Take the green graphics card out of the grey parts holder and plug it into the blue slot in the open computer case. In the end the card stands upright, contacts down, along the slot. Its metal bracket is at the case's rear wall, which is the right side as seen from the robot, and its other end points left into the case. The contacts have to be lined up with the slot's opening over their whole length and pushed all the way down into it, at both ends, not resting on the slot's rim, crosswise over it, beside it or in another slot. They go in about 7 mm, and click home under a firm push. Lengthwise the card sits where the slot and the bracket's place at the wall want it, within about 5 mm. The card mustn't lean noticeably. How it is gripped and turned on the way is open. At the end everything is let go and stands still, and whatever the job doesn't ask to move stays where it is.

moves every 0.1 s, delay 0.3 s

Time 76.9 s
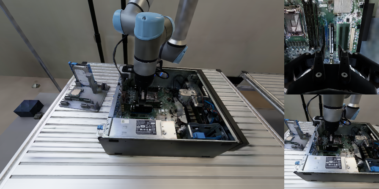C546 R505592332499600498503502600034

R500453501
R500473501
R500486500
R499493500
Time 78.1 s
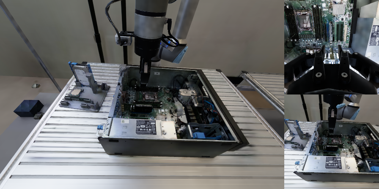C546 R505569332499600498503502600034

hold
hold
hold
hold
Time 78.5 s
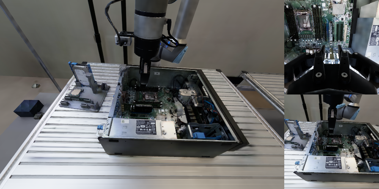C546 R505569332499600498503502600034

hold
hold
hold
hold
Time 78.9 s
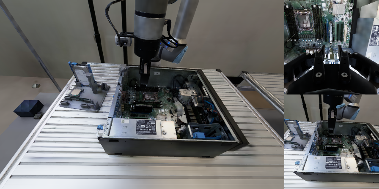C546 R505569332499600498503502600034

done
